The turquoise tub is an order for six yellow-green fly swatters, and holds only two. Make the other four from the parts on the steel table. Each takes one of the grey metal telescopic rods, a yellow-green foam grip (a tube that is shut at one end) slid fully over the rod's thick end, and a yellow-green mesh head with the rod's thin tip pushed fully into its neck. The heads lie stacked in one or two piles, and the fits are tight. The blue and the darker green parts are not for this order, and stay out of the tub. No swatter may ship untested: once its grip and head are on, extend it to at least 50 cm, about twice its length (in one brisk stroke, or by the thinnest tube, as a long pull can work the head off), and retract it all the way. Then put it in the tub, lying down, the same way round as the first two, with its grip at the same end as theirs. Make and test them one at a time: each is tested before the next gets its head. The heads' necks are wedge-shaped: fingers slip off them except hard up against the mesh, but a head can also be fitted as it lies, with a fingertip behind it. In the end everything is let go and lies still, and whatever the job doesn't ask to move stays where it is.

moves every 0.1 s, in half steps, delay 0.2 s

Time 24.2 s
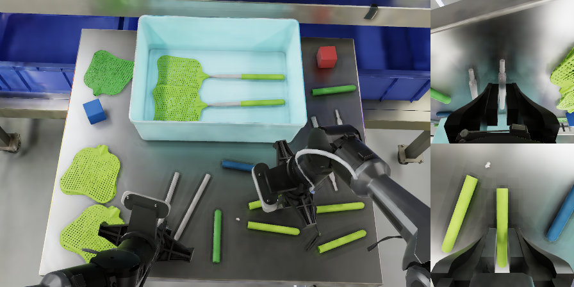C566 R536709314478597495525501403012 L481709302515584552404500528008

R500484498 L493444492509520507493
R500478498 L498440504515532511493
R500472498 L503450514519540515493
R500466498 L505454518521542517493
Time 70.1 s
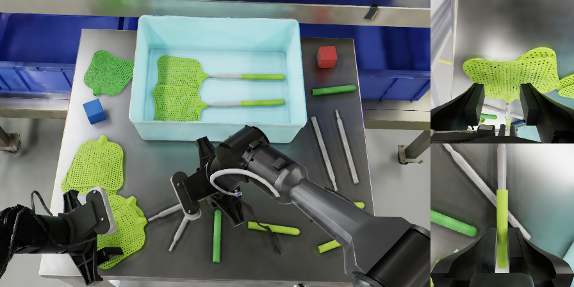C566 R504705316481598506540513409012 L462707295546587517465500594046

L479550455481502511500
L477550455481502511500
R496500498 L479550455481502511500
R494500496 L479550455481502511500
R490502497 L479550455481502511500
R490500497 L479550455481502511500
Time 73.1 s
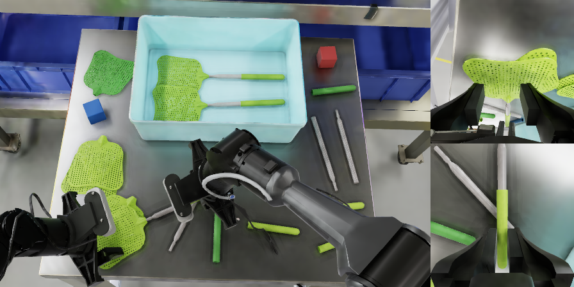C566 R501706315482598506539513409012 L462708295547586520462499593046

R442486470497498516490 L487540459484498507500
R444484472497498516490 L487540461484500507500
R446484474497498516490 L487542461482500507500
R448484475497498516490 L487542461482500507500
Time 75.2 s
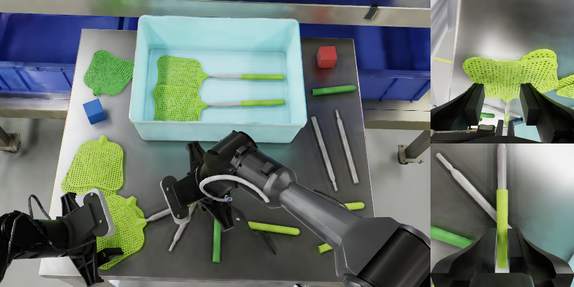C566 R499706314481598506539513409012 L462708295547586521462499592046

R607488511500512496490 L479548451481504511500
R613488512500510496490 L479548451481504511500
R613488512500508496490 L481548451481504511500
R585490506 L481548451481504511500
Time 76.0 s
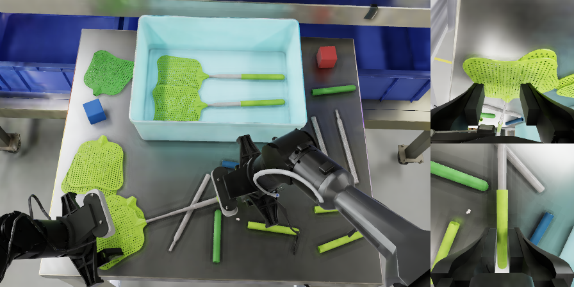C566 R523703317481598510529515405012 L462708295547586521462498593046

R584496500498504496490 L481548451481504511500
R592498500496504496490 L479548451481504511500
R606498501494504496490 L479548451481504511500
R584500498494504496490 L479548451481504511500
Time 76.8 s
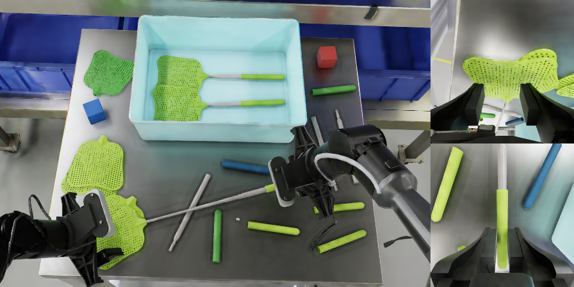C566 R544700320481597513526517405012 L462708295547586521462498593046

R574504491492504497490 L479548451481504511500
R565506490492504497490 L481548451481504511500
R561506488492502497490 L481548451481504511500
R555506488492502497490 L479548451481504511500
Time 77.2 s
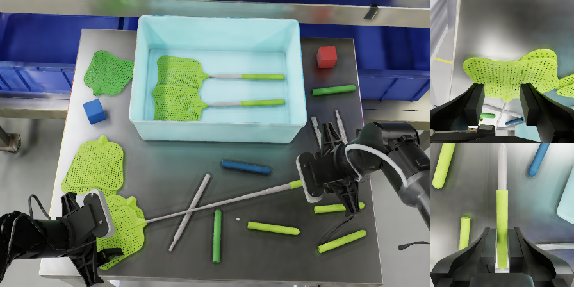C566 R555699321482598513524517404012 L462708295547586521462498593046

R547506489492502497490 L479548451481504511500
R543506487494502498490 L479548451481502511500
R539506489494502498490 L481548451481504511500
R539506489494502496490 L479548451481504511500
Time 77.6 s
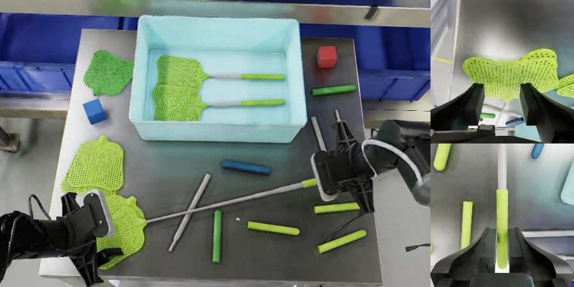C566 R561699321482598513523517404012 L462708295547586521462498593046

R537508487492502497490 L479548453481502511500
R537508487492502497490 L479548451481504511500
R531508488492502499490 L479548451481504511500
R525508490494500498490 L479548451481504511500
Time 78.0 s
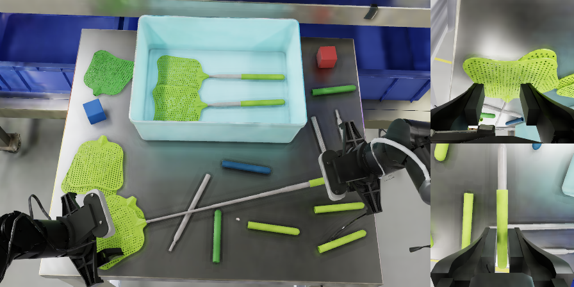C566 R563698321482598513522517404012 L462708295547586521462498593046

R521508491494500498490 L481548451481504511500
R521508489494500496490 L481548451481504511500
R519508489494500496490 L479548451481504511500
R519508489494500496490 L479548451481502511500
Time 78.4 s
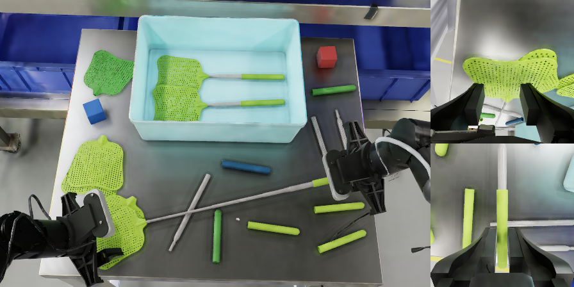C566 R565698321482598513522517404012 L462708295547586521462498593046

R517508491494500498490 L479548451481502511500
R513506491 L479548451481504511500
R508506493 L479548451481502511500
R504506496 L479548451481504511500
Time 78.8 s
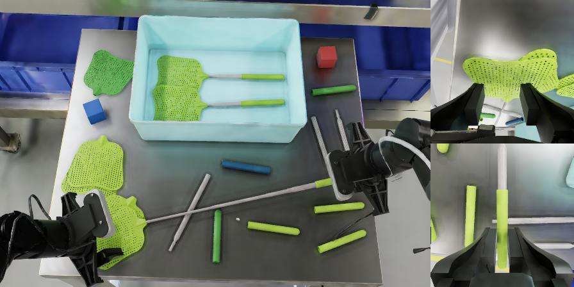C566 R566698321482598512521516403012 L462708295547586521462498593046

R502506496 L479548451481504511500
R500504496 L479548451481502511500
R500504496 L481548451481504511500
R500504498 L479548451481504511500
R500504498 L479548453481502511500
L479548451481502511500
L479548451481504511500
L479548451481502511500
R474500498 L479548451481504511500
R448498496500496498490 L479550449481504511500
R421498493502496496490 L479550449481502511500
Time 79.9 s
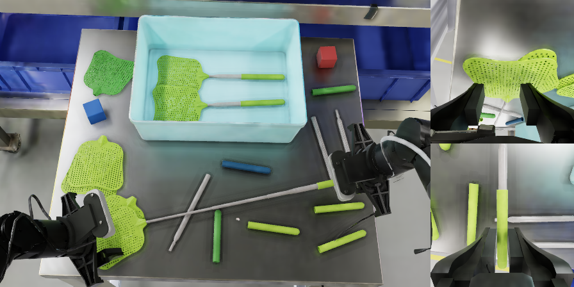C566 R567699320483598511521514403012 L462708295547586521462498593046

R397496491 L481550449479504511500
R391496489500496502490 L478550447479504511500
R389494487500494502490 L478552447479502511500
R387496488 L478552447479502511500
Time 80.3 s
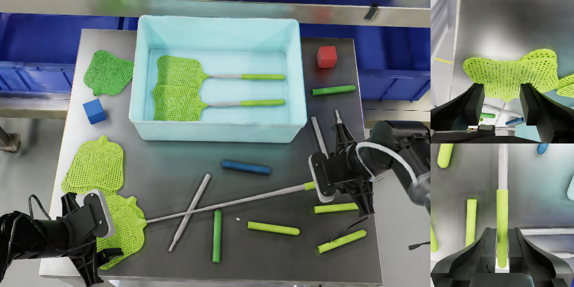C566 R559699320488599511522514404012 L462708295547586521462498593046

R387498488500496504490 L478552445479504511500
R387500486500496504490 L478552445479502511500
R385502484500496504490 L478552447479502511500
R387504484500496506490 L478552447479502511500
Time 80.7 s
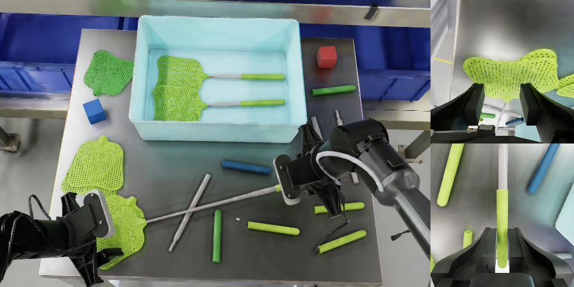C566 R546698319490599511526514404012 L462708295547586521462498593046

R387506482500496506490 L478552447479502511500
R385508482501494508490 L478552447479502511500
R387508482501494508490 L478552447479502511500
R387508482501494508490 L478552447479502511500
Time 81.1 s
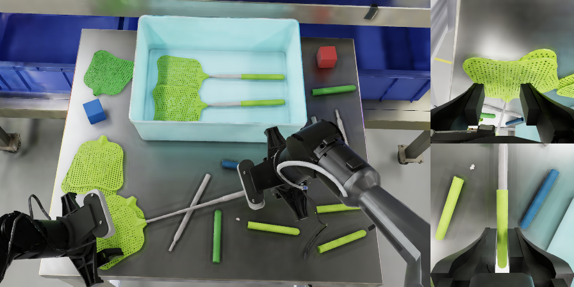C566 R532700318491599511529513405012 L462708295547586521462498593046

R384508480501494508490 L478552447479502511500
R388508477501496510490 L478552447479502511500
R392506475499498510490 L478552447479502511500
R396504473499500512490 L478552447479502511500
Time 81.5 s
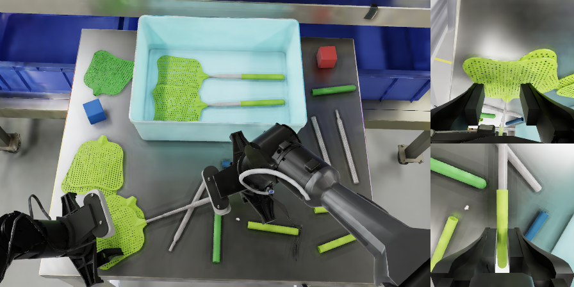C566 R516702317490599511535514407012 L462708295547586521462498593046

R422500477499502510490 L478552447479502511500
R436496478499504512490 L478552447479502511500
R442494476499506512490 L478552445479502511500
R438494474499506512490 L481550449479502511500
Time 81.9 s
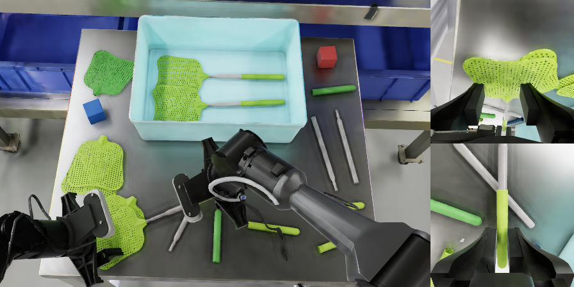C566 R506704315490599510537513408012 L462708295547586521462498593046

R434492472499506514490 L483548451479502509500
R442490476499506514490 L483548451479502509500
R446488478499506516490 L483548451481502509500
R446484478499506518490 L485546453481500509500
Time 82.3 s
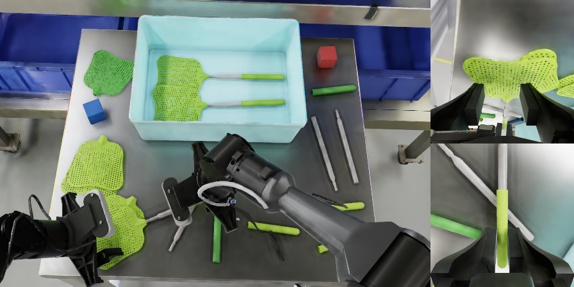C566 R503705314489599509537513408012 L462708295547586521462498593046

R450484479499506516490 L485546453481500509500
R447482480499504518490 L485544455480500507500
R442480478499504520490 L485544457480500507500
R442480478499504520490 L487544457480500507500
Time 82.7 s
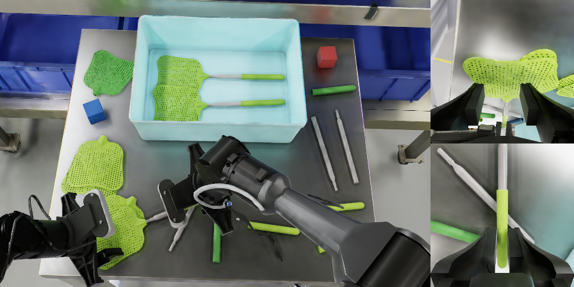C566 R501705313489599509537513408012 L462708295547586521462498592046

R440478478499506522490 L487542459482500507500
R438476476499504522490 L487540459482500507500
R436476476500504524490 L489540461482500505500
R438476476500504524490 L489540461482500505500
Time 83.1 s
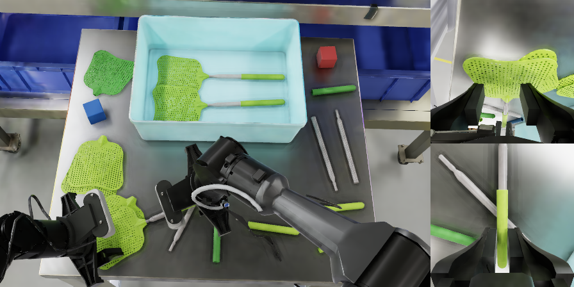C566 R500705312488599509537513408012 L462708295547586521462498592046

R438476476500506524490 L489540461482500507500
R438476476500504524490 L489540461482500507500
R438476476500504524490 L489540461482500507500
R438476476500506524490 L487540461482502507500
R438476476499504522490 L487540459482502507500
R438476476499504522490 L489540459482502507500
R438476476500504524490 L489540461482502507500
R438476476500504524490 L489540461482502507500
R438476476500504524490 L487540459482502507500
R438476476499504522490 L487540461482502507500
R438474476499504522490 L489540461482502507500
R455482483501504518490 L492522470486500505500
R469488490501502512490 L495506482492500503500
R486492495500500506490 L491486493496496500500
R500498500500498500490 L488470501500494500500
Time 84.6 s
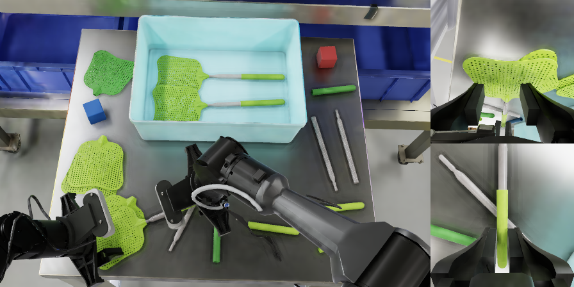C566 R500705312488599509537512408012 L462708295547586521461499592046

R498496500 L466458500500482502493
R492494499 L444446508502470504493
R494492496 L451458509502474504500
R498466496500504504490 L442458508500470506493
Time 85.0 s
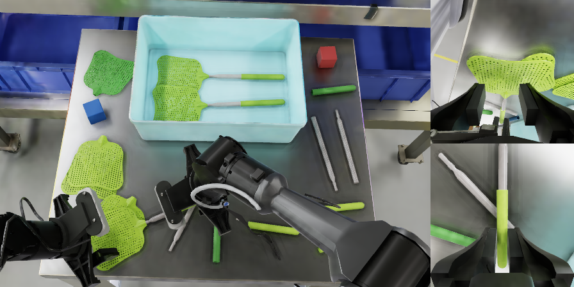C566 R500706313488599508539512409012 L459704294546586522455501589041

R502440496500506504490 L432452509500464506493
R510416501504508506490 L430450509500462506491
R514396505511512511490 L436454508500466506494
R509392509515514515490 L450464507502474506500
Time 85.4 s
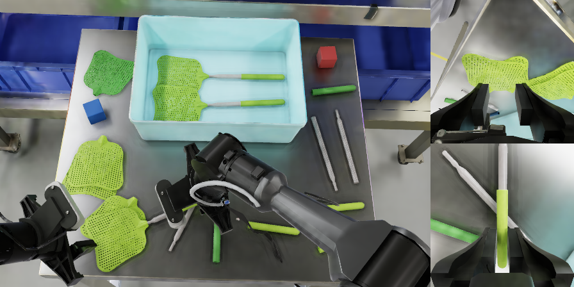C566 R501704312490599507540510409012 L449697295540587529440501580032

R513392513521518521490 L466476508502482506500
R517392517526524524490 L483486509504490504500
R517404515526524524490 L489490511504496504500
R520406523528526524490 L491492511
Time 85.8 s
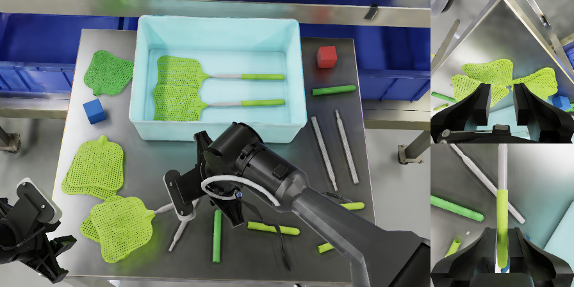C566 R505691314489599513537516409012 L443693294534588532430501571028

R520406531530526526490 L493492511
R516410533530526528490 L493492511
R513418551530524528490 L495492510
R512426565528522526490 L495494508
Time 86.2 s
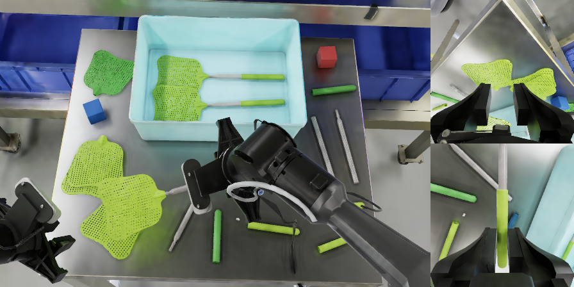C566 R512680316486596526527528408012 L443693294534588532429501571028

R513428579528520526490 L496498506
R508434590526516526490 L498498504
R503440598526512524490 L498500504
R497452602523508520490 L498500504
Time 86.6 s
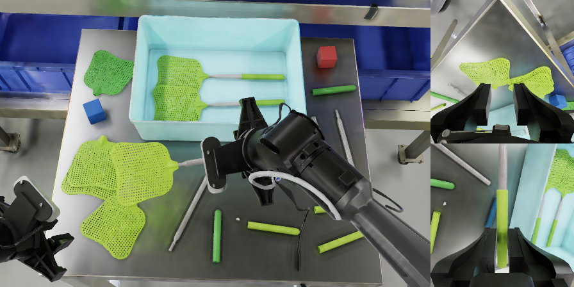C566 R518674325485592535516538409012 L442692295533588533429500571028

R487460575517506521490
R485460575517506521490
R486458583519506521490
R491454597522508523490
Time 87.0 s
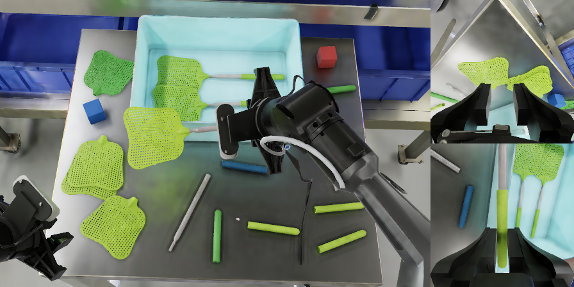C566 R522673337485590540513542410012 L442692295533588534429499570028

R487454575519506521490
R487450577519506521490
R488448585521506521490
R494446597522508523490
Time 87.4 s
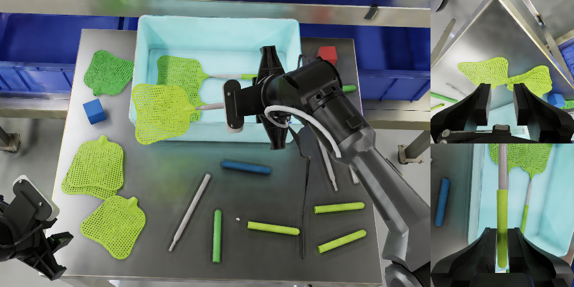C566 R524674349485589542511544411012 L442692295533588534429499570028

R493448571519506521490
R493446571519506521490
R491442577519506519490
R496438590521508521490
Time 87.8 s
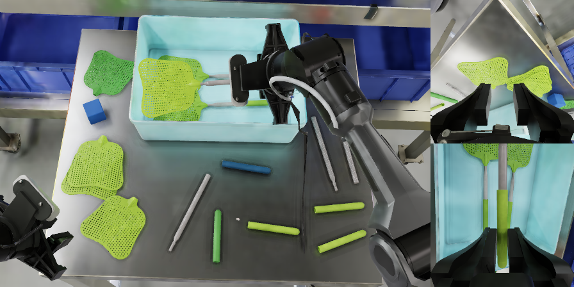C566 R527675361483588545509546412012 L442692295533588534429499570028

R494438567519508519490
R492452563521508519490
R490466565521506521490
R489470571523506520490
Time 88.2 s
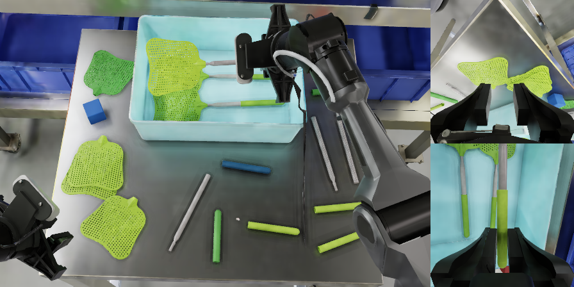C566 R529676372484587546507547412012 L442692295533588534429499570028

R486484557523506520490
R479492542525506520490
R474500530525504520490
R472476526525504520490
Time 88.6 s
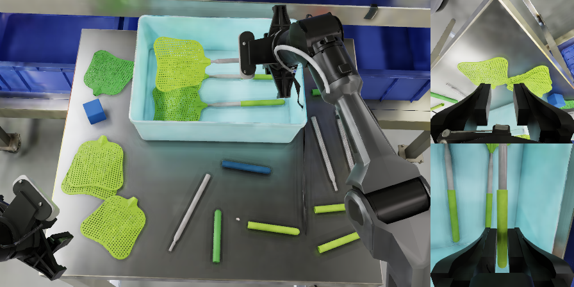C566 R531686378484588545506546412012 L442692295533588534429499570028

R474464526527504520490
R474458528527506520490
R474460526525506520490
R476452528525508520490
